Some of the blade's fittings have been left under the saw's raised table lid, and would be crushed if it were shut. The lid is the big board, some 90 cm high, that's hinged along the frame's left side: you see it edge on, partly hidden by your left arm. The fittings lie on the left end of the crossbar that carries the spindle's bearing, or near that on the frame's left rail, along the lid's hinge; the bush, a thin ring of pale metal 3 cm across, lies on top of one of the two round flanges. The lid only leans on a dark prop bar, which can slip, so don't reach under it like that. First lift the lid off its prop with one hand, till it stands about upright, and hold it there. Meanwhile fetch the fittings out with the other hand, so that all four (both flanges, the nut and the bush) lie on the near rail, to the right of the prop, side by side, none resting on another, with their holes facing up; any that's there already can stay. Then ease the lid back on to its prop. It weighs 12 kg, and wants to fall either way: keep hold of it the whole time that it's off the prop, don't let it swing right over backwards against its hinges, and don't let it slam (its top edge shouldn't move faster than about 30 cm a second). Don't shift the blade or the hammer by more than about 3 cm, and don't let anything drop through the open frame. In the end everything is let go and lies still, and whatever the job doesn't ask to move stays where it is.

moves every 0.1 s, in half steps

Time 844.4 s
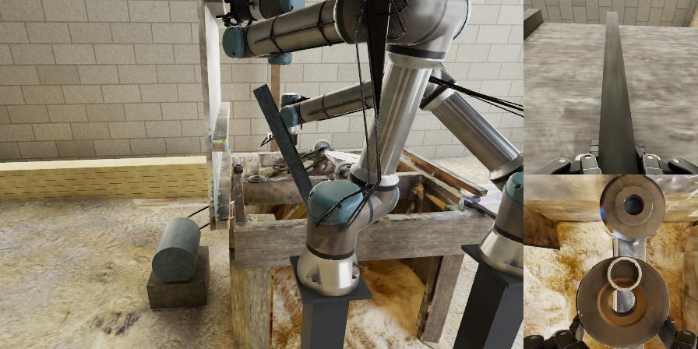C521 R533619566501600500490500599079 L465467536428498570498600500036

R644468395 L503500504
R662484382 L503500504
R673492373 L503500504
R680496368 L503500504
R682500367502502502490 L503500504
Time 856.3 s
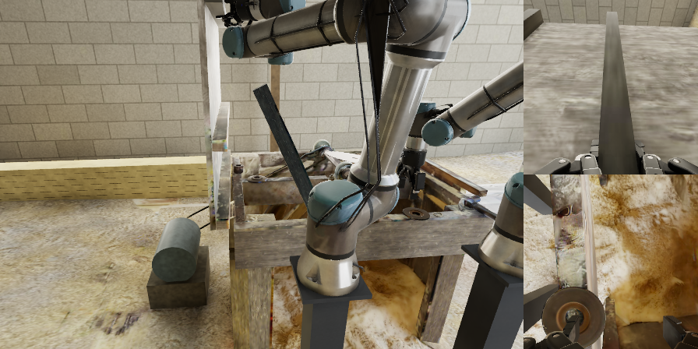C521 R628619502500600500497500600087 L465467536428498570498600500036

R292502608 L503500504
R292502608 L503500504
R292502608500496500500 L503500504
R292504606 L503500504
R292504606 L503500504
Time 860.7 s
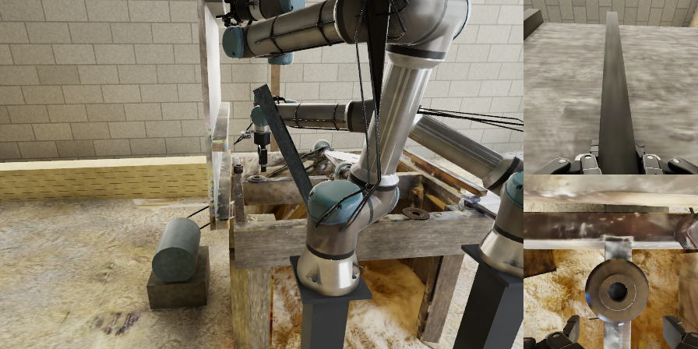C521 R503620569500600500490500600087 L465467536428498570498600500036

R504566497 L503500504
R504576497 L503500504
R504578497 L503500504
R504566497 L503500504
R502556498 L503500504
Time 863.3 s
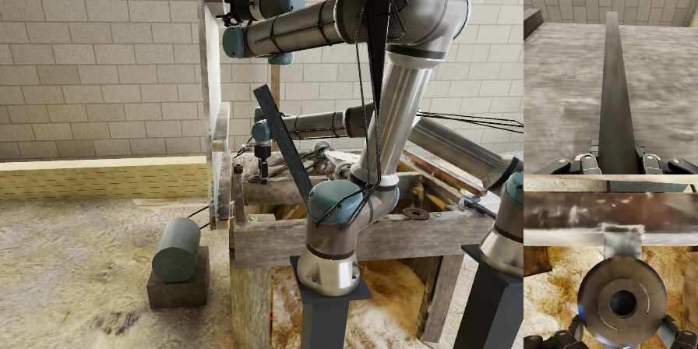C521 R503633569500600500490500600080 L465467536428498570498600500036

L503500504
L503500504
L503500504
L503500504
R500488500 L503500504
R500476500 L503500504
R502444498 L503500504
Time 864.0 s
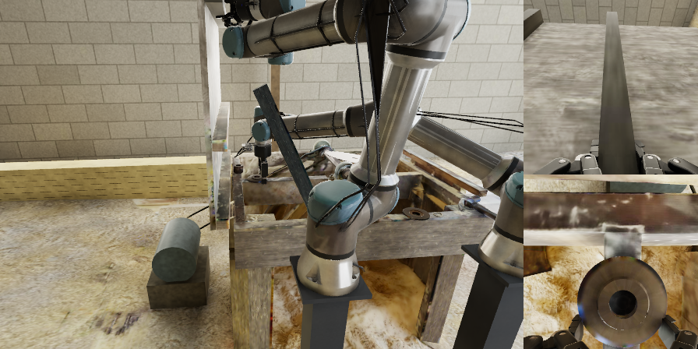C521 R503632568500600501490499600080 L465467536428498570498600500036

R503414495 L503500504
R523400478 L503500504
R541394461 L503500504
R576420428 L503500504
R606446401 L503500504
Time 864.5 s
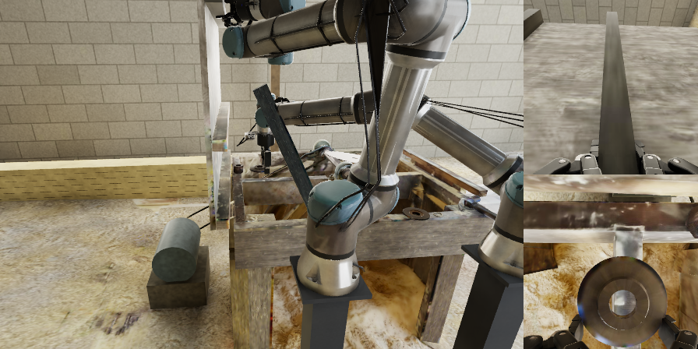C521 R508619564500600501490499600080 L465467536428498570498600500036

R631468377 L503500504
R649484362498502500490 L503500504
R660494352 L503500504
R665500348 L503500504
R666502343 L503500504
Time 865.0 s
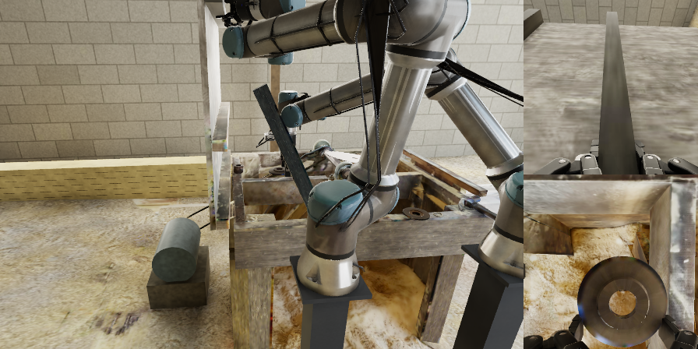C521 R529615544500600500491500600080 L465467536428498570498600500036

R668504343 L503500504
R668504343500502500490 L503500504
R669504345 L503500504
R667504345 L503500504
R667504345 L503500504
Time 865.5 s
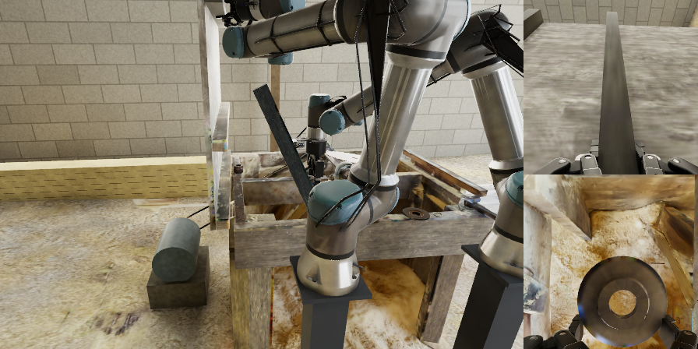C521 R554615520500600500492500600080 L465467536428498570498600500036

R667504345500502500490 L503500504
R667504345 L503500504
R667504347 L503500504
R667504347 L503500504
R655516359500502500490 L503500504
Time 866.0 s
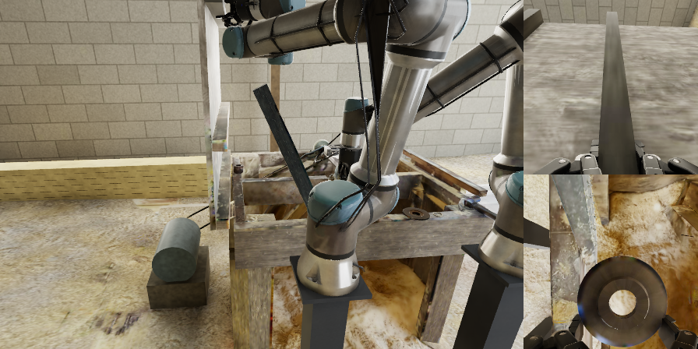C521 R579615497500600500492500600080 L465467536428498570498600500036

R642528369 L503500504
R610560400 L503500504
R584588425 L503500504
R554596453 L503500504
R530594473 L503500504
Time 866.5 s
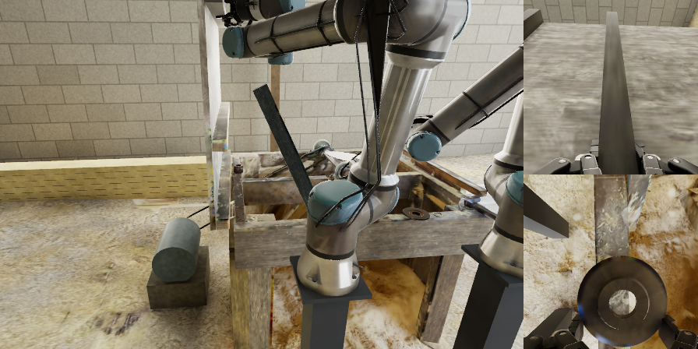C521 R595624483500600500493500600080 L465467536428498570498600500036

R516576485 L503500504
R509558493 L503500504
R506538497 L503500504
R504524499 L503500504
R502516500 L503500504
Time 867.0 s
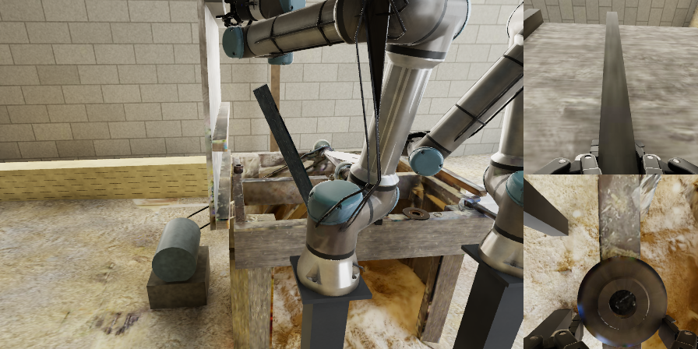C521 R596632481500600500493500600080 L465467536428498570498600500036

R502510500 L503500504
R500506500 L503500504
R500504500 L503500504
L503500504
L503500504
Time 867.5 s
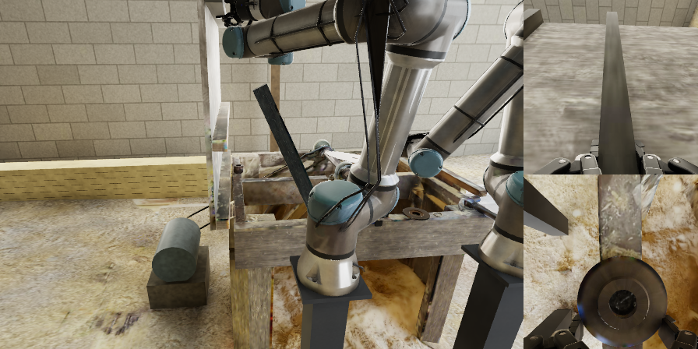C521 R596633481500600500493500600080 L465467536428498570498600500036

L503500504
L503500504
L503500504
L503500504
L503500504
L503500504
R502498500500502500514 L503500504
R502498500500502500508 L503500504
R500486500500502500508 L503500504
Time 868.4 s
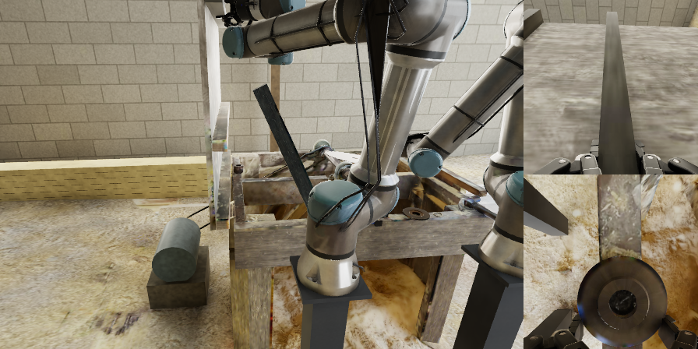C521 R596633481500600500493500600080 L465467536428498570498600500036

R500474500500500500508 L503500504
R498442502500500500508 L503500504
R495412505 L503500504
R473402524501502504500 L503500504
R454400543501502508500 L503500504
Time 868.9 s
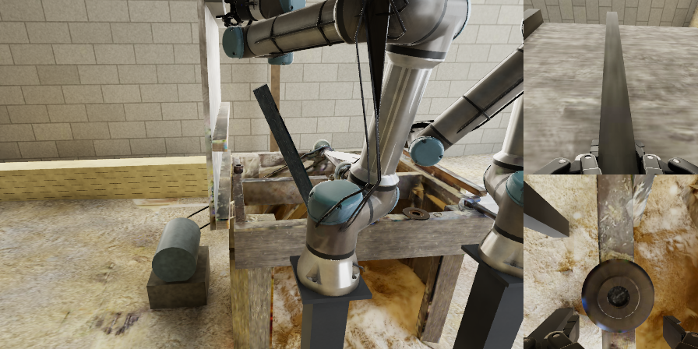C521 R595624482499600500494499600087 L465467536428498570498600500036

R419424577500506514500 L503500504
R388450604501508520500 L503500504
R364472628502508524500 L503500504
R348488642502510526500 L503500504
R339494652502510528500 L503500504
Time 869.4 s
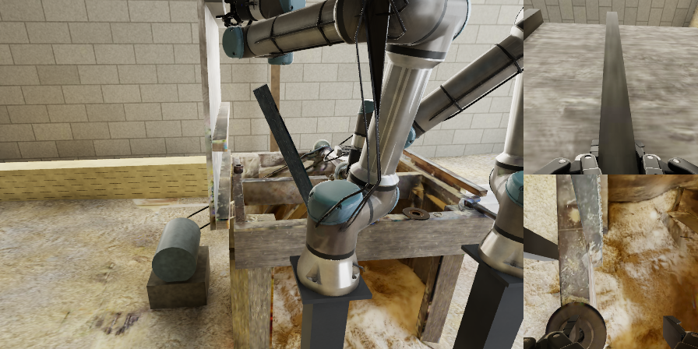C521 R578616498489599501498498600087 L465467536428498570498600500036

R336498656502510528500 L503500504
R334500659502510528500 L503500504
R334502659503510530500 L503500504
R334502659503510530500 L503500504
R334504659503510530500 L503500504
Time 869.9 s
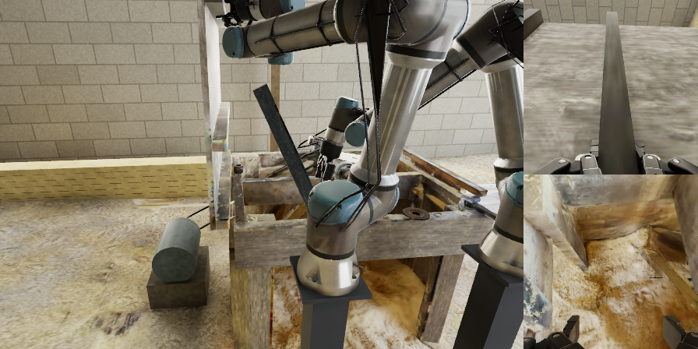C521 R553616521474597504504497600087 L465467536428498570498600500036

R334504659502510528500 L503500504
R334504659502512528500 L503500504
R334504659502512528500 L503500504
R334502659501512530500 L503500504
R334502659501510530500 L503500504
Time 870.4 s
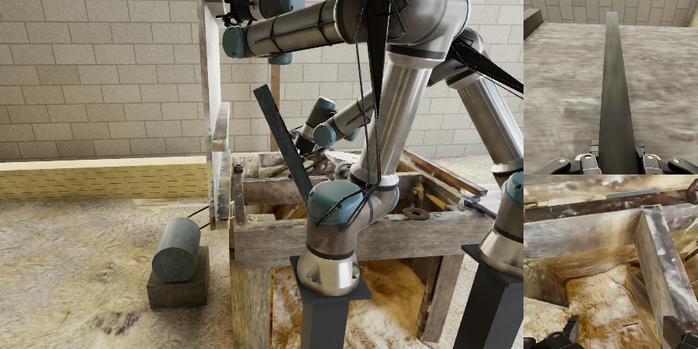C521 R527615545460592507510497599087 L465467536428498570498600500036

R334502659501510530500 L503500504
R334504659502510528500 L503500504
R334504659502510528500 L503500504
R336504656502512528500 L503500504
R337504654502512528500 L503500504
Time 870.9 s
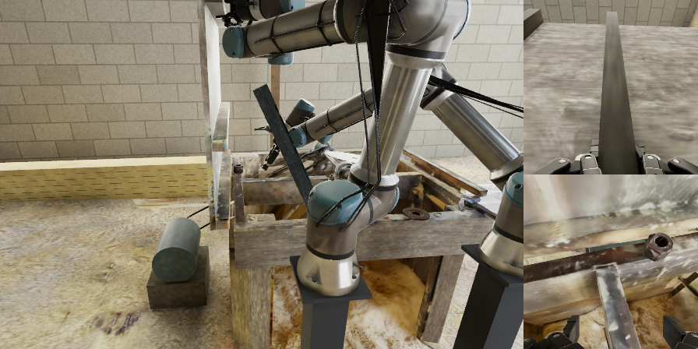C521 R502615569447584510516498599087 L465467536428498570498600500036

R352504642502510526500 L503500504
R366506628502508524500 L503500504
R398506598501506518500 L503500504
R426506572500504514500 L503500504
R452508546499504508500 L503500504
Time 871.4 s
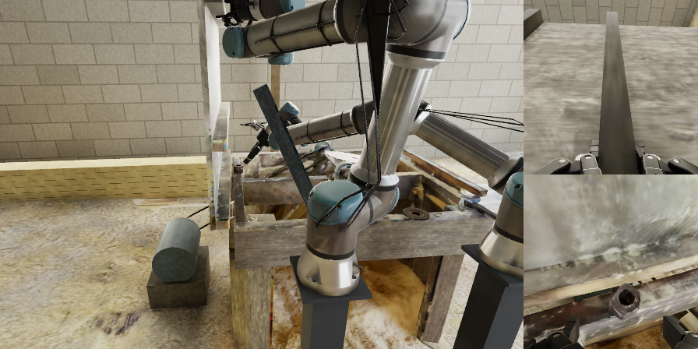C521 R483614587438578513520499598087 L465467536428498570498600500036

R472508527 L503500504
R484508515 L503500504
R493508507 L503500504
R497508505 L503500504
R500508502 L503500504
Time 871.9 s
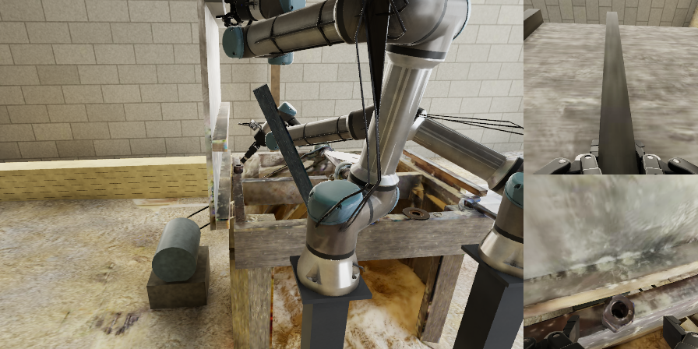C521 R480615590437577514521500598087 L465467536428498570498600500036

R500508502 L503500504
R500506500 L503500504
R500504500 L503500504
L503500504
L503500504
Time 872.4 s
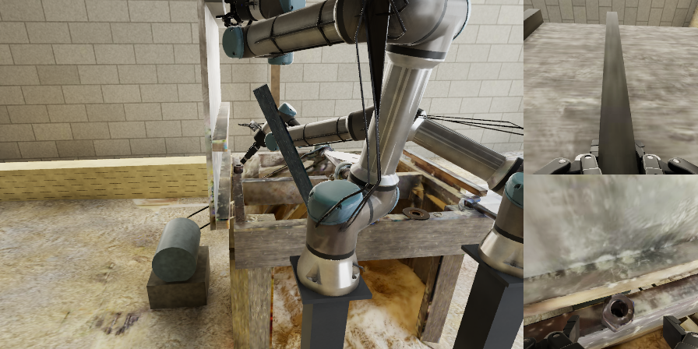C521 R480616590437577514521500598087 L465467536428498570498600500036

L503500504
L503500504
L503500504
R496506501500502500478 L503500504
R492512501500504500478 L503500504
R481530505500510500478 L503500504
R469544507500514500490 L503500504
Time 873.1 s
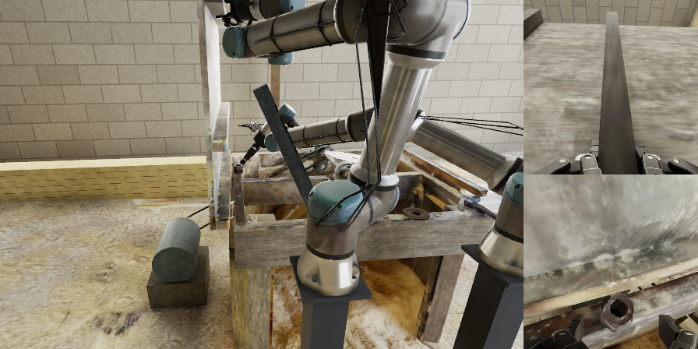C521 R479617590438577515523500597073 L465467536428498570498600500036

R463550508500512500486 L503500504
R461550510500510500500 L503500504
R465542507502506500500 L503500504
R471536506 L503500504
R478526503 L503500504
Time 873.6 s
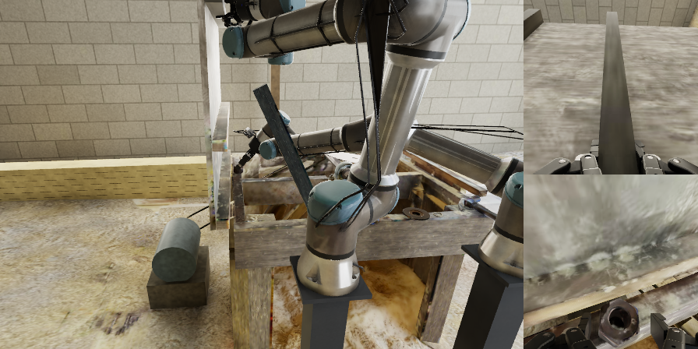C521 R474624592439577518528500596066 L465467536428498570498600500036

R486516502 L503500504
R492510501 L503500504
R494506501 L503500504
R496504501 L503500504
L503500504
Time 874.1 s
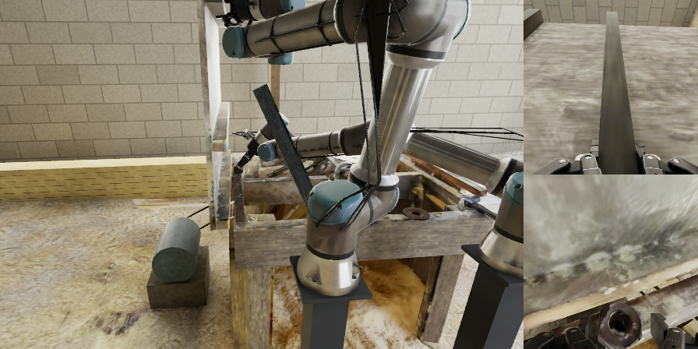C521 R473625592439577518528499596066 L465467536428498570498600500036

L503500504
L503500504
L503500504
L503500504
R502498500500500502460 L503500504
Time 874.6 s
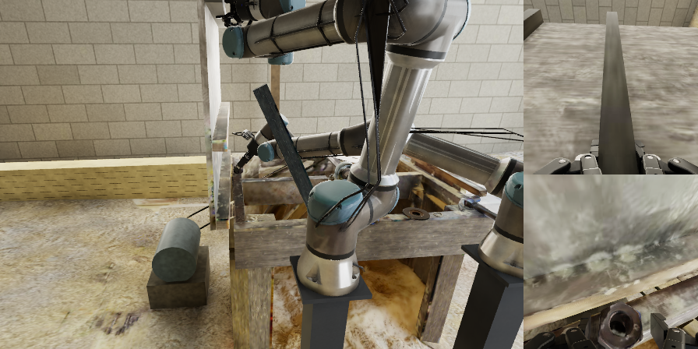C521 R473626592439577518528499596066 L465467536428498570498600500036

R502496500500500502460 L503500504
R502496500500500502460 L503500504
R500492500 L503500504
R500490500500500500460 L503500504
R500492502500500500460 L503500504
